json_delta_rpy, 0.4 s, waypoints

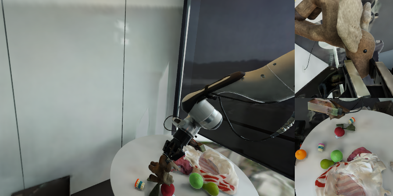R 440 275 277, -12 68 -72, -98 2 18, 30. Camera 2 529 639, 94 -32 -14, -32 -95 7

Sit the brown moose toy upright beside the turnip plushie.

{"arm": {"position": {"x": -10.5, "y": 30.2, "z": -41.4}, "rotation": {"roll": 16.4, "pitch": 2.8, "yaw": -8.1}, "grip": 0.00}}
